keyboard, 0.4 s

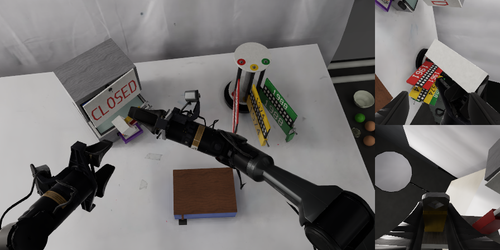R -124 608 358, -93 -14 33, 2 89 45, 19. L -185 623 260, 41 44 80, 8 -89 44, 60. Camera 944, -2 88 47, 100 2 0

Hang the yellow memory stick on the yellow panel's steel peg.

R> x19 L> a2 r8 w27 k16 q9 l29 z2
